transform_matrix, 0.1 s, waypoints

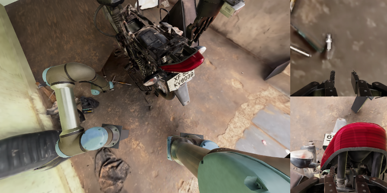R 482 -156 888, 0 0 -100, -67 74 0, 32. L 503 640 89, 0 0 -100, -97 -25 0, 33. Camera 77 3 1220, 32 8 -94, 11 -99 -5
right matrix: -0.738 -0.675 -0.003 0.482 -0.675 0.738 -0.003 -0.156 0.004 0.000 -1.000 0.888; gripper: 0.032
left matrix: 0.249 -0.968 0.001 0.503 -0.968 -0.249 -0.001 0.640 0.001 -0.001 -1.000 0.089; gripper: 0.033

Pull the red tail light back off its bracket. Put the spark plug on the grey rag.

right matrix: -0.736 -0.677 0.005 0.482 -0.677 0.736 0.002 -0.156 -0.006 -0.002 -1.000 0.888
left matrix: 0.259 -0.966 0.001 0.548 -0.966 -0.259 -0.001 0.600 0.001 -0.001 -1.000 0.081
